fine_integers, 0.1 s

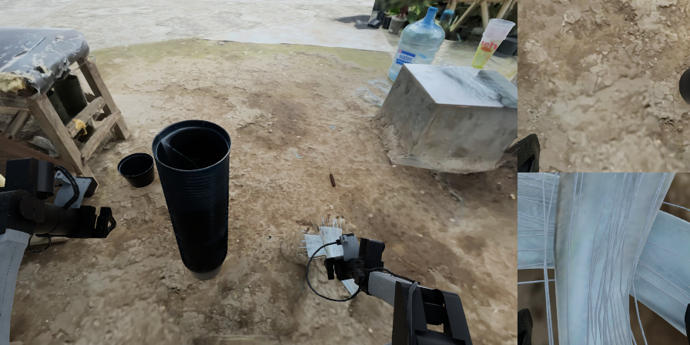R 331 -339 27, 62 11 -78, 18 -98 0, 98. L 278 352 322, 49 0 -87, -1 -100 -1, 98. Camera -73 -35 861, 70 -2 -71, -1 -100 3
33095,-33891,2665,-28967,-2708,-10231,9820,27802,35180,32194,-30344,137,-8013,9820

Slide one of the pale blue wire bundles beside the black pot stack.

32941,-34274,1755,-29017,-2466,-10123,9820,27796,35179,32192,-30345,137,-8011,9820
